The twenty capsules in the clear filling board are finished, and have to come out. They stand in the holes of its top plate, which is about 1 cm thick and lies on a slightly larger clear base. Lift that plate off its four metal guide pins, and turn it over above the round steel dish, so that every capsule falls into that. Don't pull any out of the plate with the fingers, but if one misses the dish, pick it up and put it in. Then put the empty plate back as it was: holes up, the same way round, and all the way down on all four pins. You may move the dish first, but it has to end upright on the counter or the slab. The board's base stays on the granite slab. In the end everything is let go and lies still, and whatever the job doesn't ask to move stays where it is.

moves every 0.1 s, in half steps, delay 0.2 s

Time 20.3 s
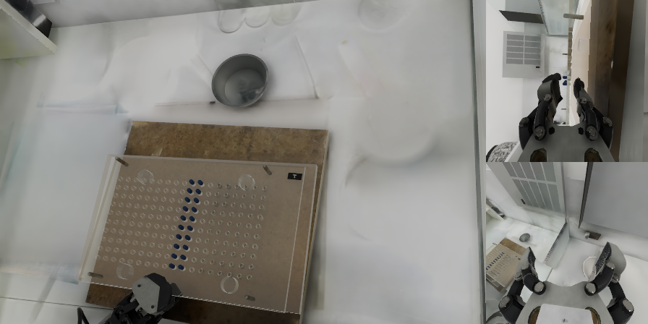C563 R568575322473532591596503527121e573615216 L418672273577504564502600491023e333617185

L501492508
L500492504
L500492504
L500492504
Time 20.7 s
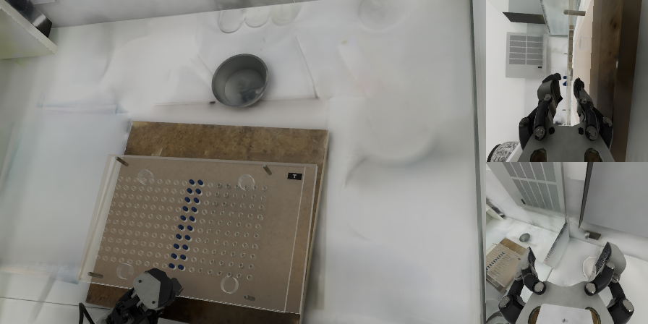C563 R568575322473532591596503527121e573615216 L419672275577502564502600493023e333619186

L500492504
L500494504
L500494504
L500494502
L500496502
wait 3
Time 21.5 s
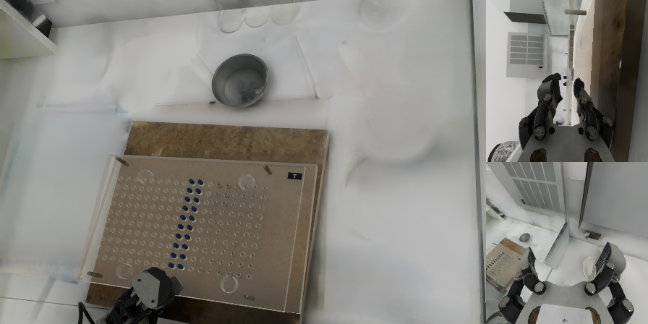C563 R568575322473532591596503527121e573615216 L419671275577502564503600494023e333619186

L500504502504500500478
L500508502506500499478
L502504500508500499488
L502498500510500499489
L502492500510500499489
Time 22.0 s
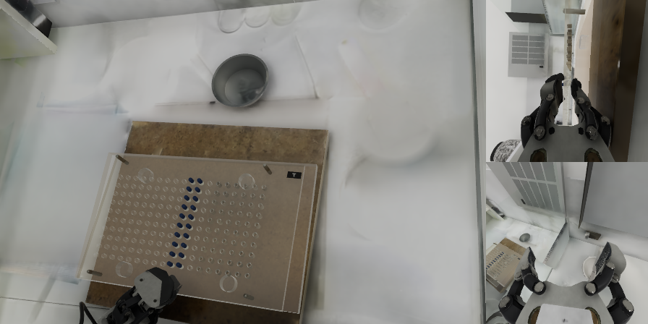C563 R568575322473532591596503527121e573615216 L419672276576500564503600496013e334620186

L502494498508502499489
L502490498506502499490
L502486496506502499490e515502485
L502476496506502499490e514496479
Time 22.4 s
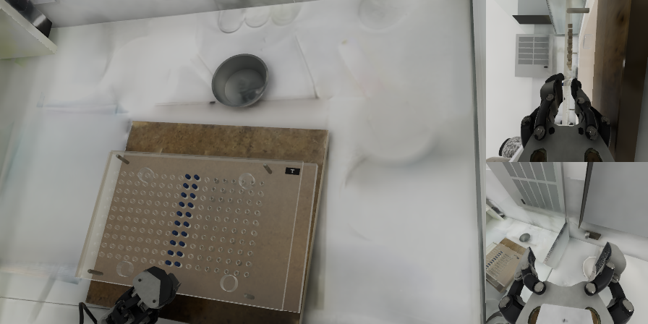C563 R568575322473532591596503527121e573615216 L419670276576495564504600503013e336622185

L500470496504500500490
L502466496
L503464494
L503476492
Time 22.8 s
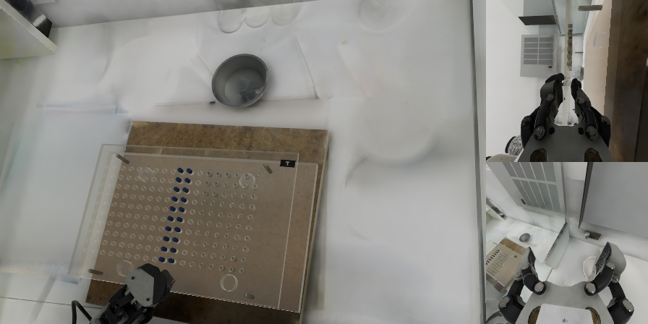C563 R568575322473532591596503527121e573615216 L418665276576492564505600506013e337621183

L501494494
L501506494
L501506494
L501506494
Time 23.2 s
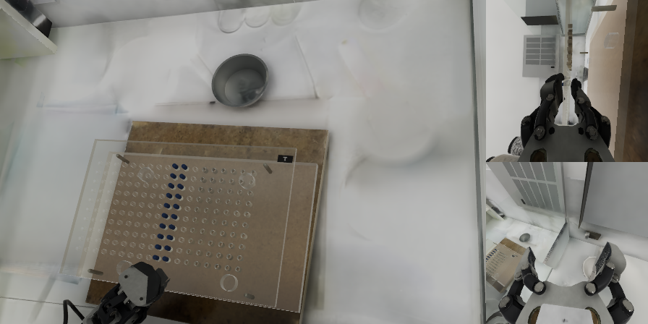C563 R568575322473532591596503527121e573615216 L419660276576492564505600506013e336618182

L501506494
L502504496
L502504496
hold
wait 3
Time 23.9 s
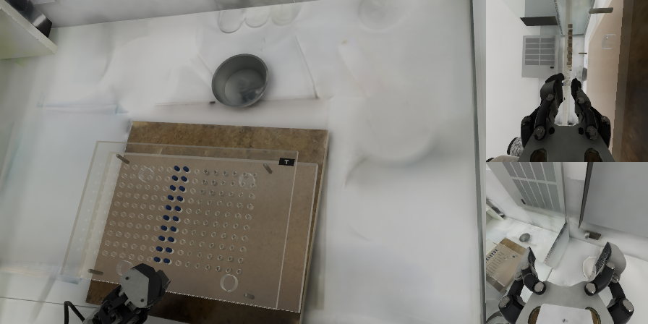C563 R568575322473532591596503527121e573615216 L419661276576493564505600506013e335617183

L502488528490502499490
L507476554478502498490
L509460563480502496490
L511458563482502496490
L512462567480502498490
L512458567480502498490
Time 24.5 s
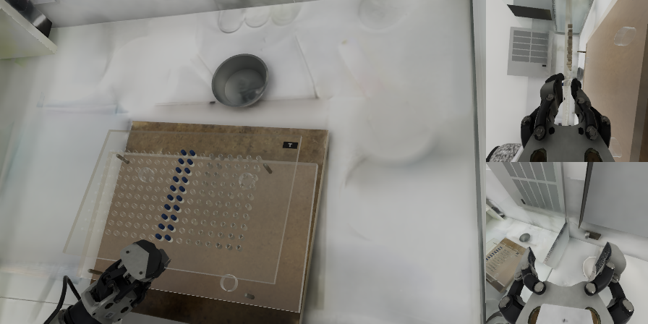C563 R568575322473532591596503527121e573615216 L420658285577502564506599489013e331617188

L512456567480500498490e479512556
L514456567480498498490e483518558
L516458567482498500490
L518456567482498498490
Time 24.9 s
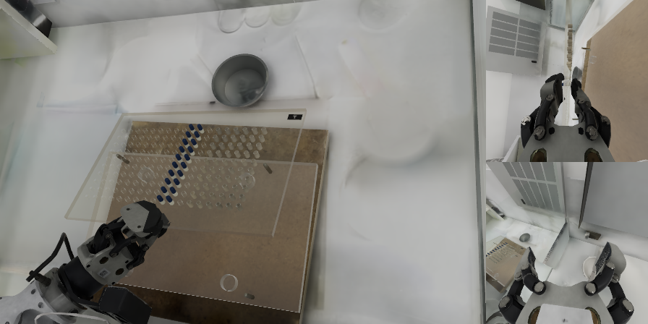C563 R568575322473532591596503527121e573615216 L422653298577513563508595471013e327620198

L518454569480496498490
L519456563482494498490
L521454564482492498490
L525456564480490498490
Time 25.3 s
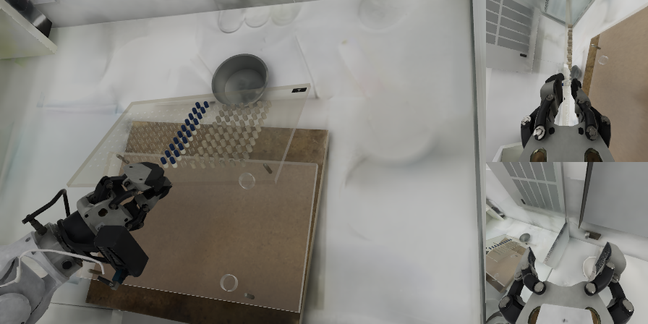C563 R568575322473532591596503527121e573615216 L425647310575524562510588454013e328627209

L523458556486492497490
L525460556482488498490
L527464562476484498490
L524462546488490497490e535524577
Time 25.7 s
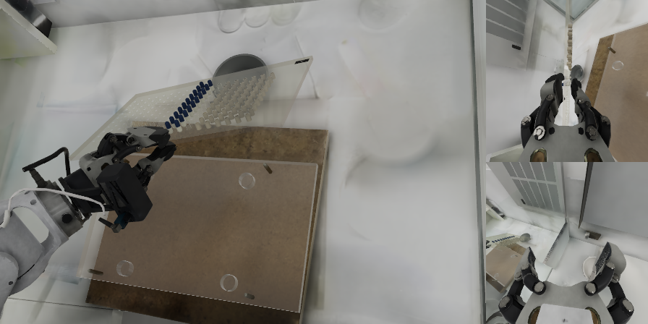C563 R568575322473532591596503527121e573615216 L429642322570534563514580441013e334637223

L526464542486488497490e533510584
L528474550474482500490
L537464557474482498490
L541460555476482496490
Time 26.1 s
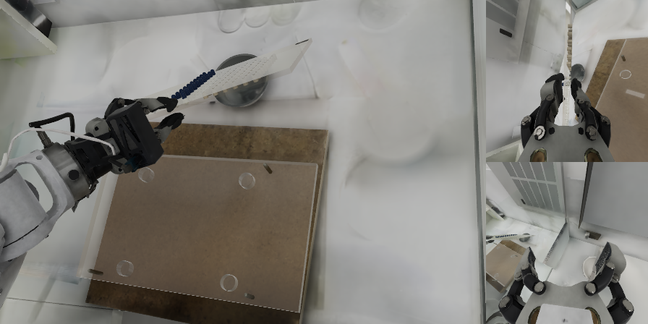C563 R568575322473532591596503527121e573615216 L433638331563544564523568431012e344643239

L536466551474480498490e567482605
L536470547474480498490e555468602
L525476530486490499490
L522480526488492501490
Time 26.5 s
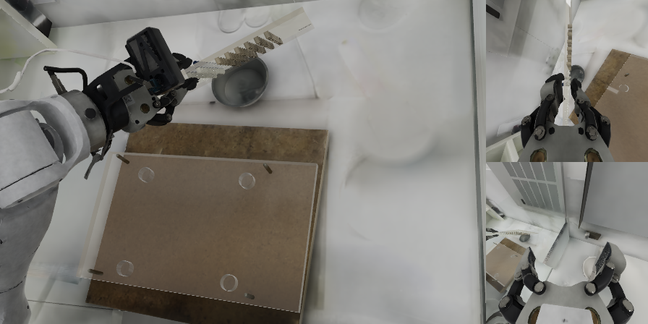C563 R568575322473532591596503527121e573615216 L439634341554557562535551422012e358644258

L520486526484488499490
L522480528484488499490e511454559
L515484517492494499490e482452546
L506486520496494502490
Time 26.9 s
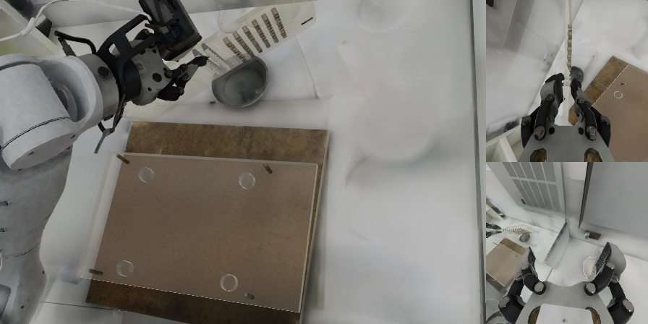C563 R568575322473532591596503527121e573615216 L444631346549565559543541419012e366640269

L507490515492494501490
L511490515492496499490e497464530
L511488513494496499490e485456531
L505488516496496502490
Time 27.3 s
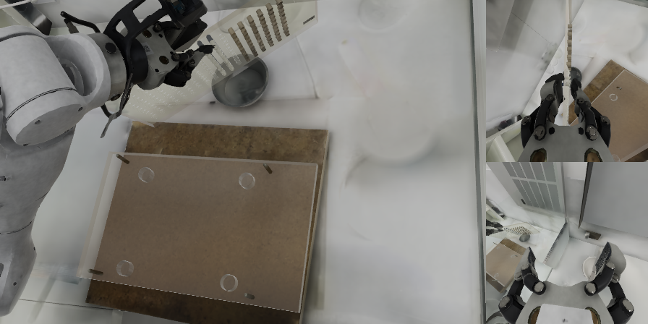C563 R568575322473532591596503527121e573615216 L446630348546569556547535419012e365633276

L507490513496496502490
L509490513494496501490e494464523
L507492509e482458522
L499488510
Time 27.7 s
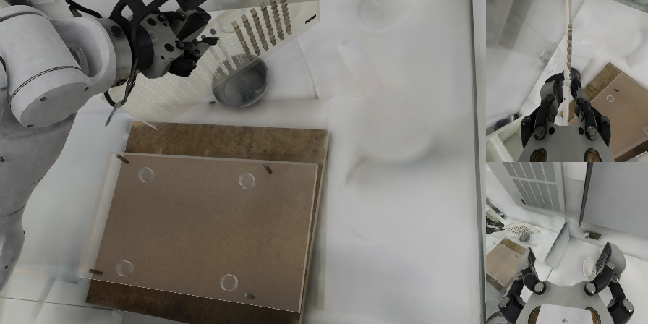C563 R568575322473532591596503527121e573615216 L447630350544572554550531419012e364627280

L499492506
L500494504
L500494504
L500494504
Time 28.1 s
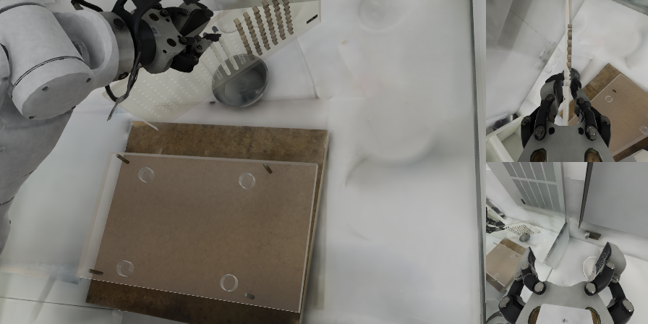C563 R568575322473532591596503527121e573615216 L448629351543573554550530419012e362623282

L500494502
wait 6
L495502510487498491490
L490506519473498484490
L482502528468498483490e487468515
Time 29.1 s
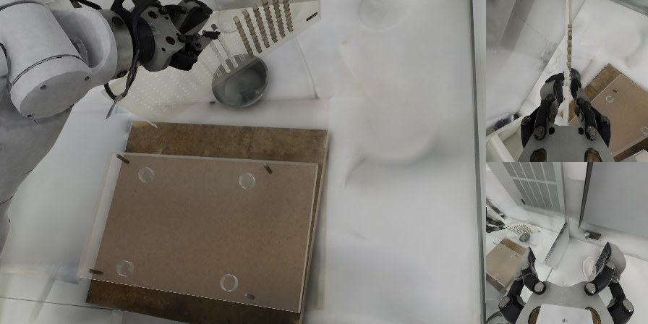C563 R568575322473532591596503527121e573615216 L448629352544573552550528418012e362622283

L482498528468498483490e483458517
L479498532473496486490
L482504530471498486490
L486506525471500484490e497468514
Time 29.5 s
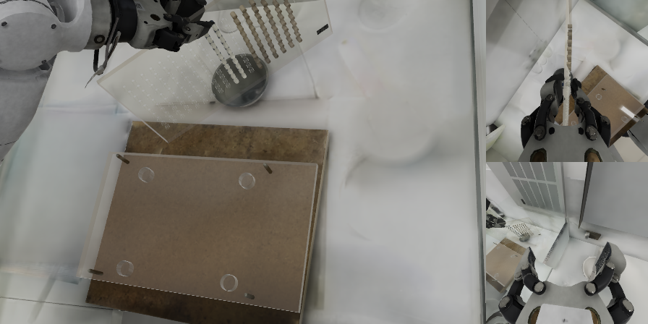C563 R568575322473532591596503527121e573615216 L445629356554576536552504415012e361617285

L488506523477498486490e491464513
L486508519488496495490
L491510513488498497490
L497508508488500495490
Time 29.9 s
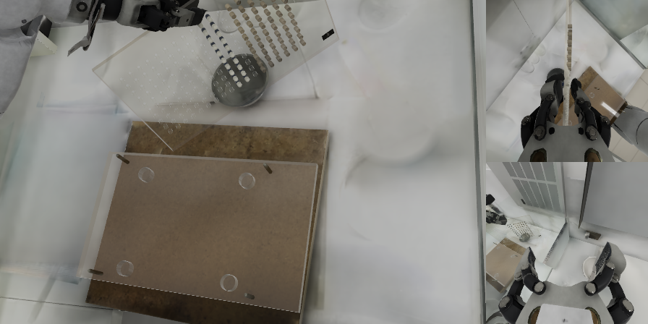C563 R568575322473532591596503527121e573615216 L443629360561575524552484416012e361612288

L495506508489500493490e491472507
L497504506492500495490e482468505
L489508509494500501490
L493510509492500499490
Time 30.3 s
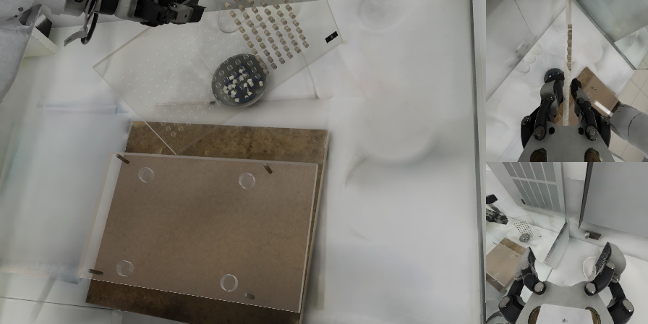C563 R568575322473532591596503527121e573615216 L442630362565574518551476418012e361609289

L495508508490500495490
L498506502494500497490e496484504
Le492486501
hold
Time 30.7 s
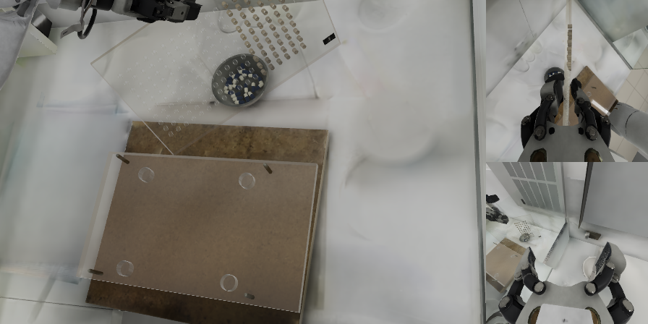C563 R568575322473532591596503527121e573615216 L441631364566574514550471419012e361606289

hold
hold
L507498489513506507490
L514492481527512512490
L522488472533516513490
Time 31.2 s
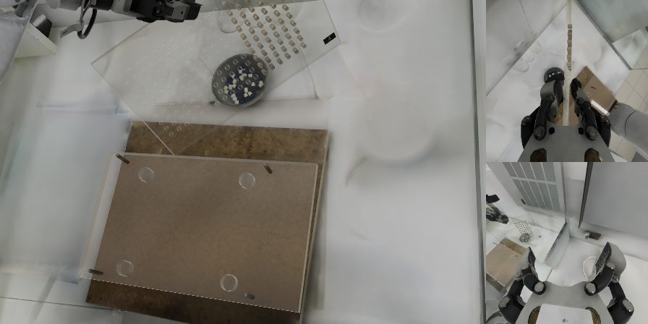C563 R568575322473532591596503527121e573615216 L441631364565574515550473418012e359605289

L519494468533516513490
L517494468533514513490e467492487
L517496468533512513490e469490487
L515494469535508515490
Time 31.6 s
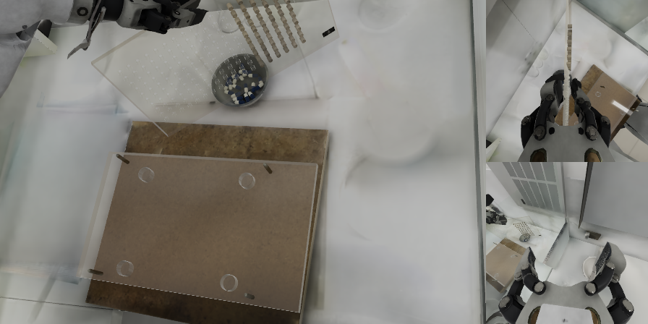C563 R568575322473532591596503527121e573615216 L444628359561575527543497410012e355605287

L517494468537508513490
L519498464537508511490
L515502463535506511490
L515504461535504511490
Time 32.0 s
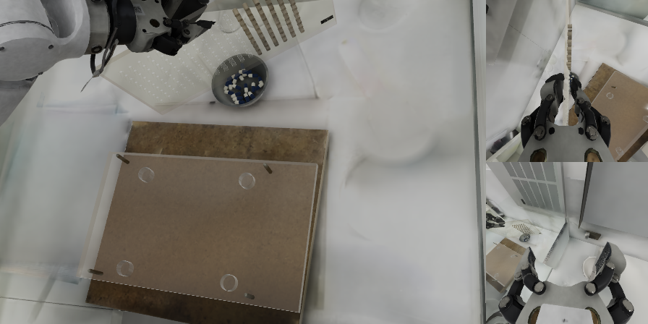C563 R568575322473532591596503527121e573615216 L447626354555571544537525411012e349604285

L513506461537502509490
L512508457537500509490
L510510455537498509490
L508514453537496507490
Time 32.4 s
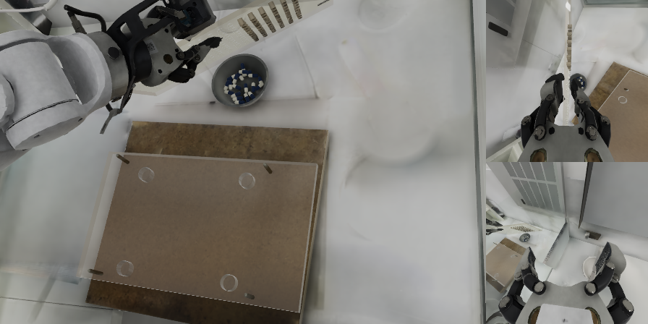C563 R568575322473532591596503527121e573615216 L450626347551560561534551421012e346606282

L506518453537496507490
L502522450535496505490
L502524448535494505490e503540484
L497528444534494503490e504546482
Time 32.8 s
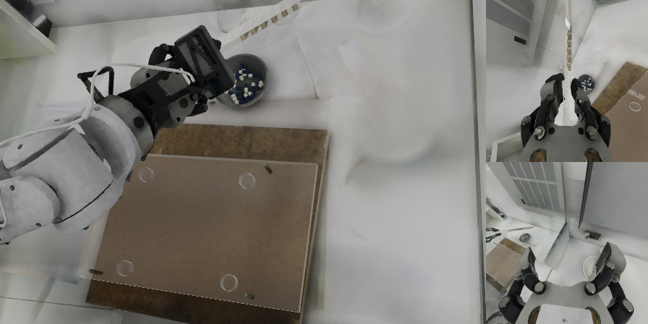C563 R568575322473532591596503527121e573615216 L451627340546542578534573441012e344610279

L499532440534496501490
L490540435534494503490
L488544433534494501490
L484548431528498502490
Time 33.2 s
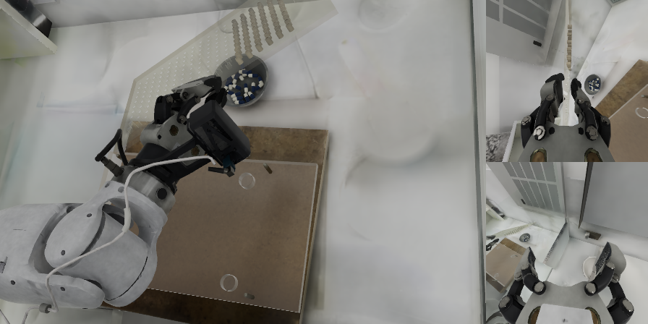C563 R568575322473532591596503527121e573615216 L449629330540519590535587466012e345618276

L478552434526500504490e487558439
L477544446520498502490e485554435
L476548448514500503490
L471542446518504502490
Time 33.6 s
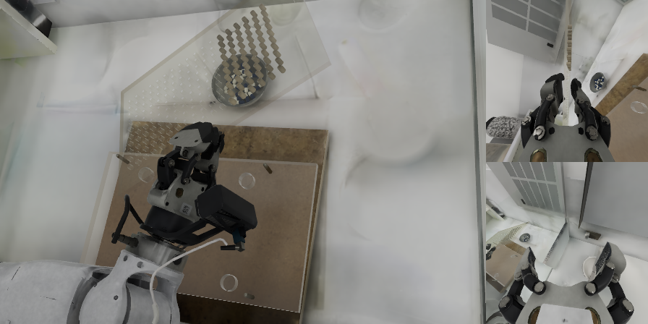C563 R568575322473532591596503527121e573615216 L446636317539497592535593488012e344627268

L469546440518506504490
L479536460510504505490e477518444
L477534460507506507490e469508442
L466532453511508507490
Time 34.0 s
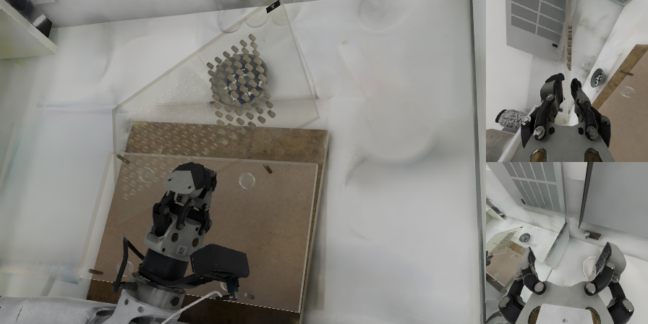C563 R568575322473532591596503527121e573615216 L441643307542486590533594499012e339630258

L461542445511510509490
L477532460506508505490
L475530460503512508490
L468530451505516512490e461470461
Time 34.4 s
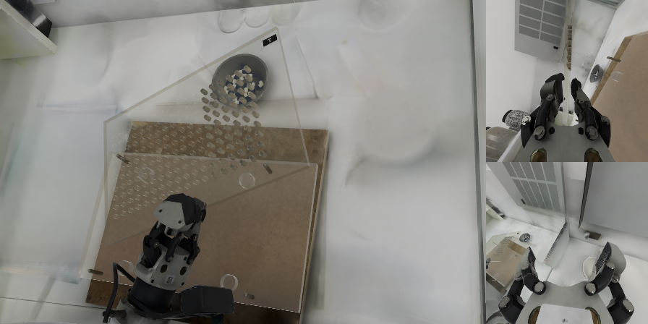C563 R568575322473532591596503527121e573615216 L435649298547482586529596504012e332629250

L459540445505518516490e458464457
L473526464503510510490
L473524466503512512490
L472524458503518512490
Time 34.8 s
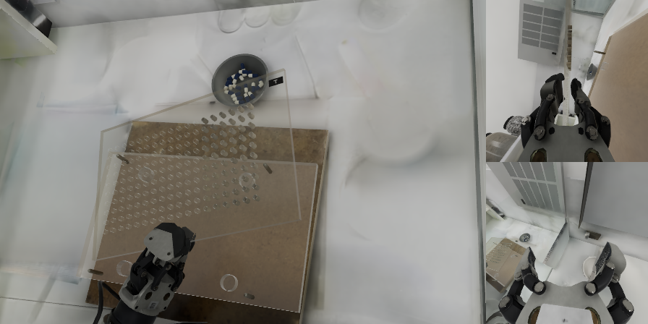C563 R568575322473532591596503527121e573615216 L429655290557483580522597504012e326623243

L466530459501516514490
L476520472501510510490
L480514478501508508490
L482512479501510508490
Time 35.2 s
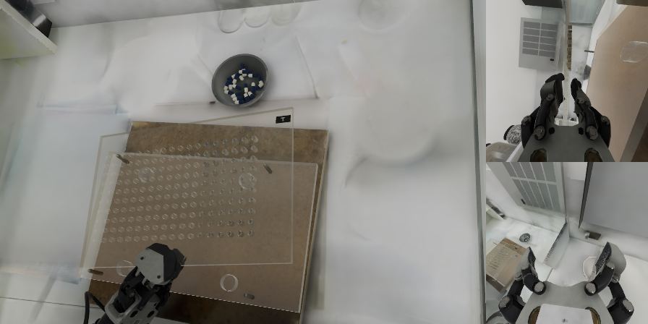C563 R568575322473532591596503527121e573615216 L424659283567487573514599504012e321617236

L482512479501510508490
L487508483501506506490
L491508485500506504490e495490484
L493506487500506504490
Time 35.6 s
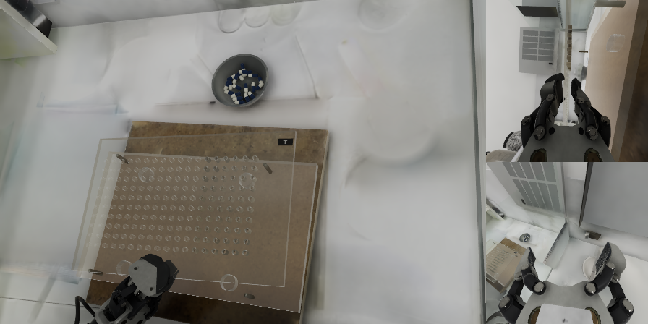C563 R568575322473532591596503527121e573615216 L421662279573491568509600504012e318613233

L491506489
L491504491500504502490
L491504489500504504490
L493504493
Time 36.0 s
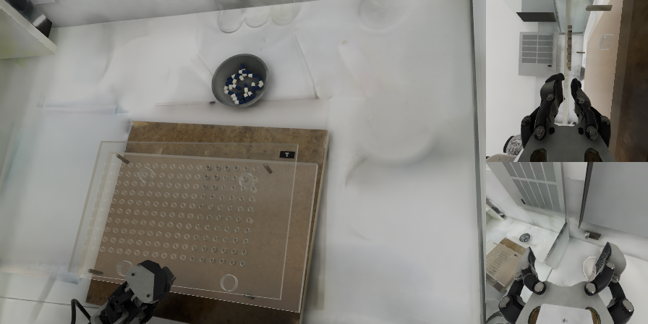C563 R568575322473532591596503527121e573615216 L419663277575493566506600503012e317611231

L498500494
L502498496
L502498496
L502498496
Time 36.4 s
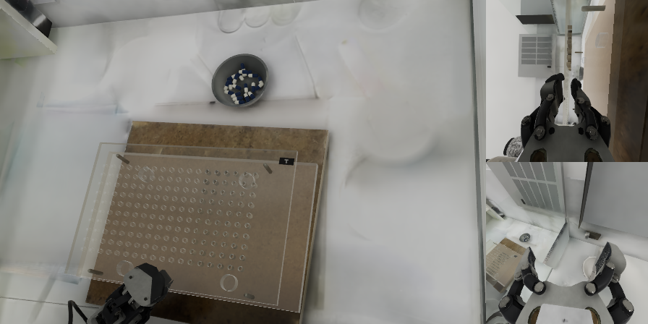C563 R568575322473532591596503527121e573615216 L418664276576495565504600503012e317609230

L502498496
hold
hold
hold
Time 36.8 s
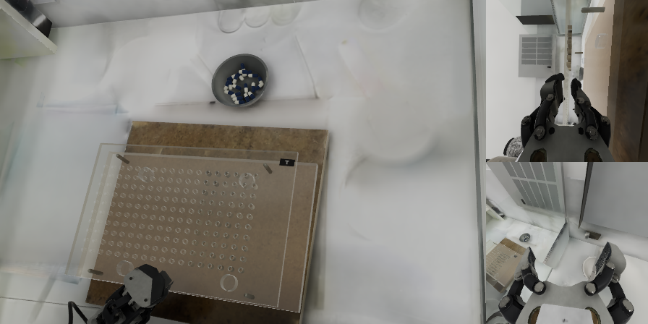C563 R568575322473532591596503527121e573615216 L418664276576495565504600503012e317610230

L500508498502502500490
L500514498
L500516498
L500514498
L500514498
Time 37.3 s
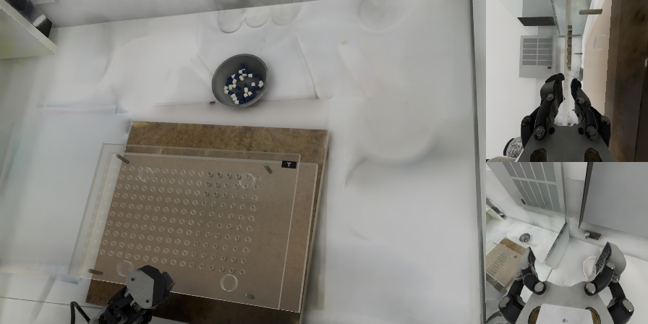C563 R568575322473532591596503527121e573615216 L419665276577494564505600504012e317611228

L498510498
L498508500
L498510500
L500512500
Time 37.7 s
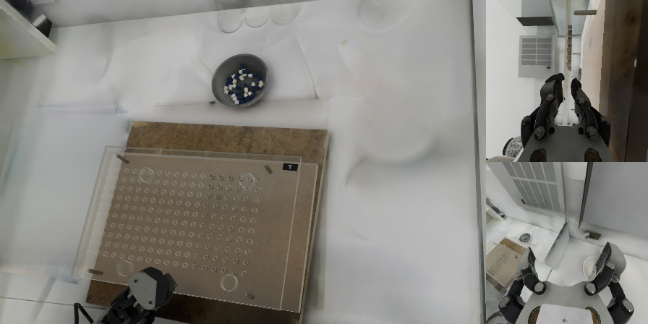C563 R568575322473532591596503527121e573615216 L419667275577494564505600504012e318613227

L500512500498500500490
L500508500
L500504500
hold
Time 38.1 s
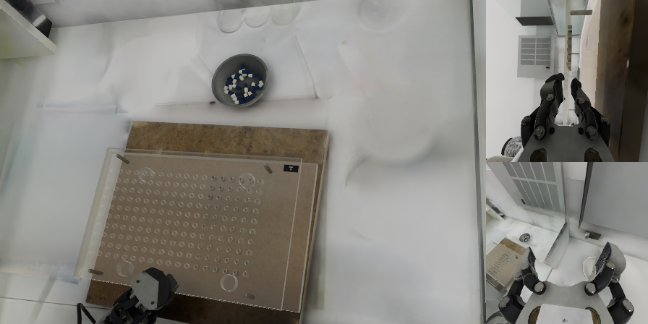C563 R568575322473532591596503527121e573615216 L419669275577494564505600504012e318614226

hold
L500504500496502500490
L498508500494502501490
L500506498494500501490
L500506500494500501490
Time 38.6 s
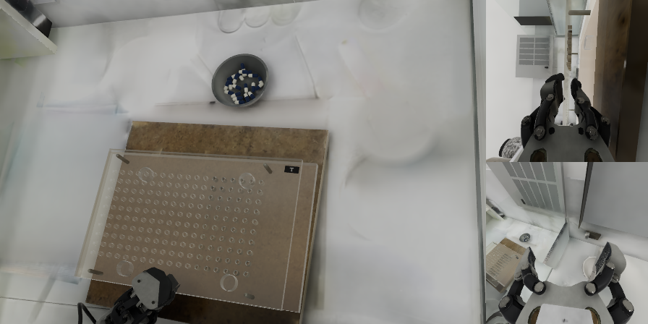C563 R568575322473532591596503527121e573615216 L418670276577495564504600502012e318614226

L500508500494500502490
L498508500494500502490
hold
Le499500490
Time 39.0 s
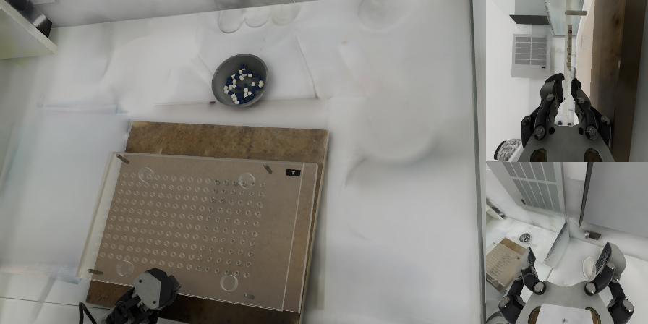C563 R568575322473532591596503527121e573615216 L418671275577498564504600498012e318613227

Le499500490
hold
hold
hold
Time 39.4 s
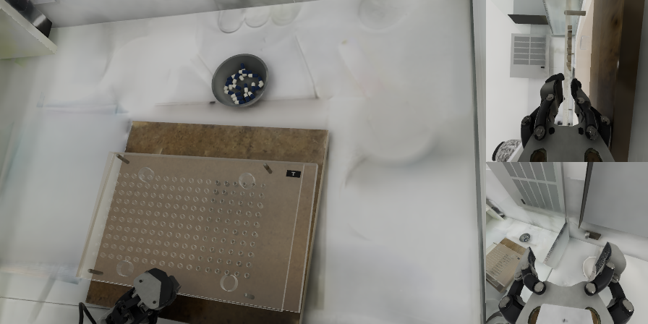C563 R568575322473532591596503527121e573615216 L418671275577499564503600497012e318613226

L500498502492500501514
L500496502484500503511
L502498500482500504508
L500504498482500504500
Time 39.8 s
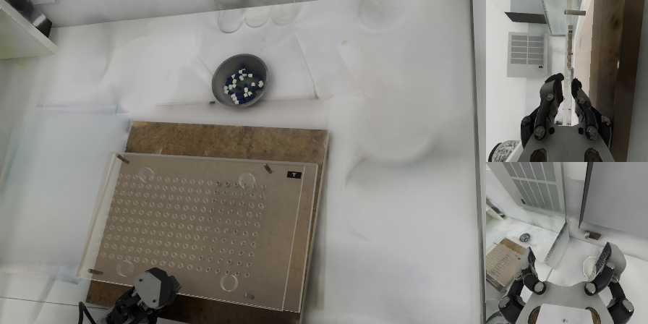C563 R568575322473532591596503527121e573615216 L418671276577502564503600493018e317612226

L499506490484502503500
L499506484484502503500
L498506482486500503500
L496508482486500503500
